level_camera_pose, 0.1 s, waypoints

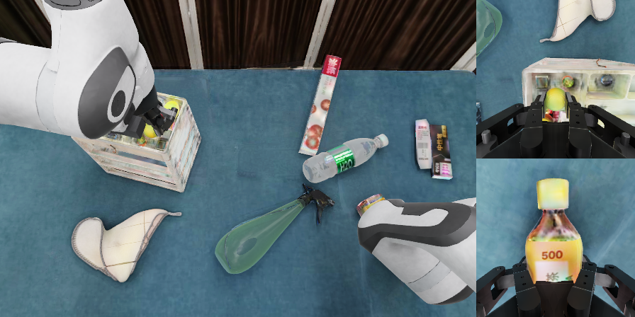R 362 834 123, -3 100 6, -90 0 -43, 56. L -171 607 308, 1 100 1, -97 0 25, 25. Camera 860, 0 93 37, 100 0 0
R591708281497600506410500457056 L457652327501600501403500525025

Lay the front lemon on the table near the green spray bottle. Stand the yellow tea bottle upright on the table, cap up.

R590703280497600506410500457017 L457644327500600500403500526000
